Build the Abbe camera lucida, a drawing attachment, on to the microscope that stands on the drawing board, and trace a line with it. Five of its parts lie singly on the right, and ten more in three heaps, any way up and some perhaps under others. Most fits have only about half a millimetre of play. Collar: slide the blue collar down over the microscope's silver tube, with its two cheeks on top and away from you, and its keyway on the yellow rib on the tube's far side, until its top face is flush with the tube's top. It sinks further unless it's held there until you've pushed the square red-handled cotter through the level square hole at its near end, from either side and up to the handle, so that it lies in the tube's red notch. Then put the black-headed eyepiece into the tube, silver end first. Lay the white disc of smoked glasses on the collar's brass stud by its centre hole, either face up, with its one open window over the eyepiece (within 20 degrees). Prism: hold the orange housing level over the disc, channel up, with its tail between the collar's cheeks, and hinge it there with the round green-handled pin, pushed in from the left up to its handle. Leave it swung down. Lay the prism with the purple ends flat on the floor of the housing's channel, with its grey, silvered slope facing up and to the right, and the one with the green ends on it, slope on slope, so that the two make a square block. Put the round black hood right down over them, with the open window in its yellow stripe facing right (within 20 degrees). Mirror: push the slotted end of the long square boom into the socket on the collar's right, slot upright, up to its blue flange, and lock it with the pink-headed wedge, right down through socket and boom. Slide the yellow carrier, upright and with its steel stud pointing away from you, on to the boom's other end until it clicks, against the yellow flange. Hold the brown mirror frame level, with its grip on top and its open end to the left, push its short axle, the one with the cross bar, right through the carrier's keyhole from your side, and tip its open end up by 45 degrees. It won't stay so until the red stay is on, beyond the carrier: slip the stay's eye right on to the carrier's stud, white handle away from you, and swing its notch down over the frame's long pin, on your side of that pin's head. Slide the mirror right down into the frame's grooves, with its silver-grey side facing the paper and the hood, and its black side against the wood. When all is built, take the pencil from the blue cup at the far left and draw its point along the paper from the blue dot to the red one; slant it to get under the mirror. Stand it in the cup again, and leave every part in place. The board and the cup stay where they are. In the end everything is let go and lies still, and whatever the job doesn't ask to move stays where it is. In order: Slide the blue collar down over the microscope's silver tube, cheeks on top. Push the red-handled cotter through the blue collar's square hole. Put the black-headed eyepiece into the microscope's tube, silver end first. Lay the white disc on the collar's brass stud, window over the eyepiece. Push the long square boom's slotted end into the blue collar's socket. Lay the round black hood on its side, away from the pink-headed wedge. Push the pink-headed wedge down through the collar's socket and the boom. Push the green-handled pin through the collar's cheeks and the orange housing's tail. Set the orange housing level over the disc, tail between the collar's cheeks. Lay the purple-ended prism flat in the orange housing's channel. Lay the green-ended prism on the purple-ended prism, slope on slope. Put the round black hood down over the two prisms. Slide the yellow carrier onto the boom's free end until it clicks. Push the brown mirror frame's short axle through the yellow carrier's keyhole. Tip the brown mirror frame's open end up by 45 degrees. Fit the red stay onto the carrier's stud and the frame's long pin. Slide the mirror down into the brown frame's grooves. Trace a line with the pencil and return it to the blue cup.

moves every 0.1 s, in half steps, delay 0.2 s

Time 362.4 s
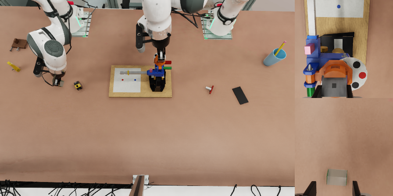C570 R368713356457590503504499600054e377563428 L519659362513599502501498600038e574576461

hold
hold
hold
hold
hold
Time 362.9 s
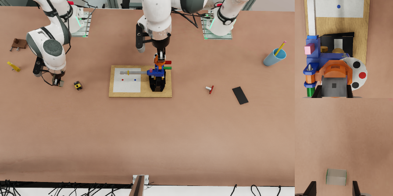C570 R368713356458591502503499600054e376562429 L519659362513599502501498600038e574576461

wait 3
R496508499500504500500 L500500500
R493518500500506500500 L500504500
R488530500500510500500 L501508503500502500490
R486540500500514500500 L501512503
R487548498500514500500 L501516503
R486550496500512500500 L501520503501504498490
R491542492499508502500 L501520503
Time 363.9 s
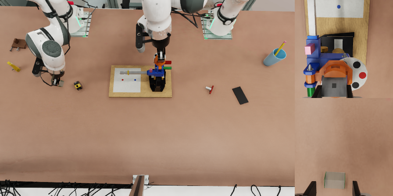C570 R366715357458591504506498600054e376563428 L519659362513599502501498600038e574576461

R492536487499506502500 L501522503
R491532485 L501524503
R489530483 L501524503
R490526482 L501524503
R489528483 L501524503
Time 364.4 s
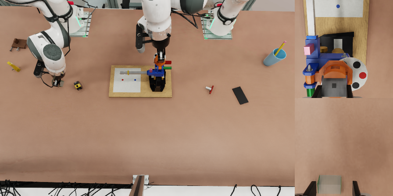C570 R365720359459591506509497600054e376565424 L520660362513599502502498600038e573576461

R489528483 L501526503
R489526483 L501524503
R490522482 L501524503
R492518480 L501524503
R492516480 L501522503
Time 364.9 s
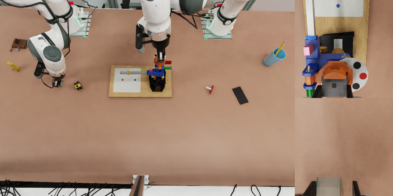C570 R364722359459591507510497599054e377566422 L520661362514599502502498600038e573576461

R493514481 L499522504
R493514481 L499518504
R494512484 L499510504
R494510487 L499506504
R497506493 L499506504
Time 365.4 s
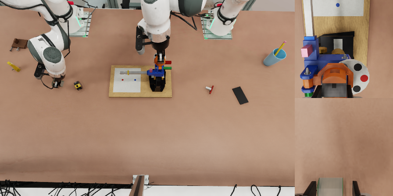C570 R363724358459591507511498599054e377567421 L520663362514599502502498600038e573577461

L499506504
R502496501 L499506504
R503494502 L499506504
R503494502 L499506504
R503494502 L499506504
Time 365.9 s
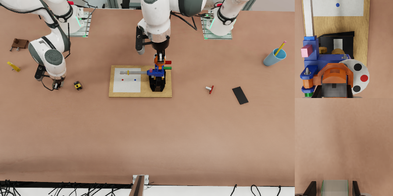C570 R363725356458590506511498599054e378569419 L520663362514599502503498600038e573577461

R501494503 L499506504
R499494502 L499506504
R498494503 L499506504
R498494503 L499506504
R501494503 L499506504
R501496503 L499506504
R499496504 L499506504
R500498507 L499506504
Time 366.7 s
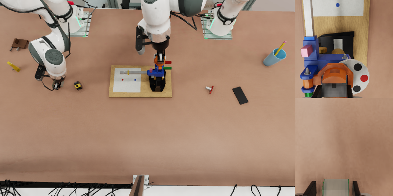C570 R363725356458590506511499599054e378569419 L520663362514599502503498600038e573577461

R500500507 L499506504
R500500507 L499506504
R498500506 L499506504
R499498504 L499506504
L499506504
L499506504
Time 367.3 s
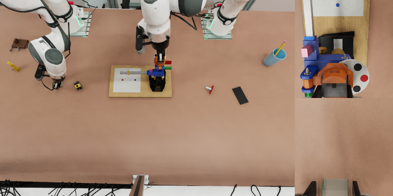C570 R363725356458590506511499599054e378568419 L520663362514599502503498600038e573577461

L499506504
L499506504
L499506504
L499506504
R500502500500500500460 L501502503500500500514
R501502498500500500460 L500500500500500500509
R501502498500500500460 L500500500500500500509
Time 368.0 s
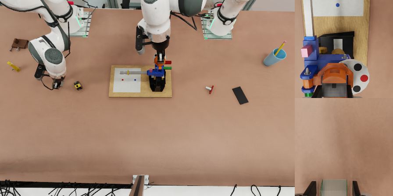C570 R363724357458590506511499599053e378568420 L520663362514599502503498600038e573577461

R501502498500500500461
R501502498500500500462 L504494501501500503500
R501502498500500500462 L506492502500502507500
R501502498500500500462 L508490503500502507500
L507490507501500506500
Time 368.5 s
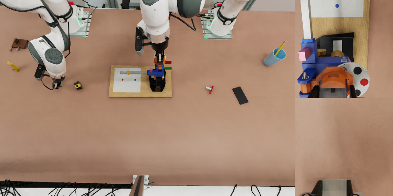C570 R363724357458590506511499599037e378568420 L519664362513599501503498600047e572577461

L507488512502500504460
L505488511502500504460
L505488511502500504460
L505488511502500504462
L503488509502500504462
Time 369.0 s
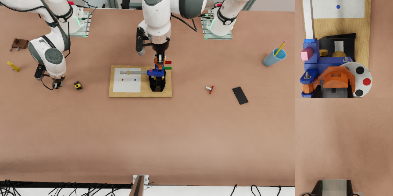C570 R363724357458590506511499599037e378568420 L519665361512599501504498600039e572577461

L503488509501500503462
L502492508
L503496507
L502500504
hold
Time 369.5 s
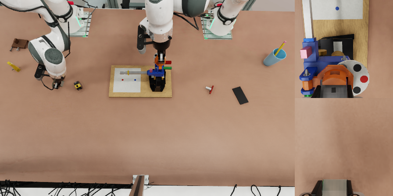C570 R363724357458590506511499599037e378568420 L520663362510600502504498600039e574575462

hold
hold
L502500497
L502500497
L502500497
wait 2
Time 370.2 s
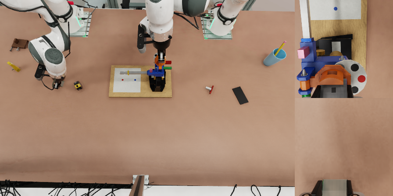C570 R363724357458590506511499599037e378568420 L520663363510600502504498600039e575575462

hold
hold
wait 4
R498494499 L501500498500500500514
R497486501 L500500500500500500509
R499468502 L500500500500500500509
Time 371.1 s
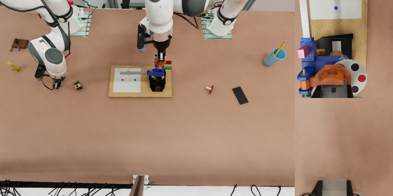C570 R363724356458590506511499599037e378568420 L520663363510599502504498600039e575575462

R501450503
R511424505499500494490 L498500499502500504500
R522402507498502492490 L501500496503502507500
R538390515498502484490 L501500496503502507500
R548388525499504480490 L499500497503502507500
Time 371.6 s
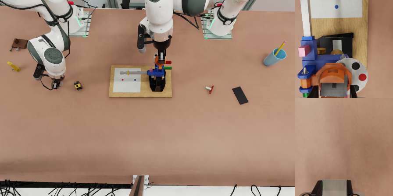C570 R363720355457590505511500599037e377566422 L520663362511599501504498600047e575575462

R551400531500504478490 L499500502503502507500
R552406537498504477490 L498500503504502508460
R557412537498504474490 L498498503504502508460
R561414538499504473490 L497498505504502508460
R545434534500502478490 L497498501503502507462
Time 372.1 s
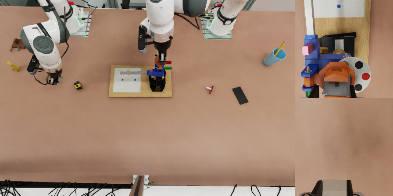C570 R372704354465594504514501599037e374560435 L521663362511599501503499600042e575575462

R546432532499502480490 L494498501503502507462
R552430534498502477490 L494498501502502504462
R563422535498504474490 L494498501
R550436533499502480490 L494500501
R553432532497502479490 L496500502
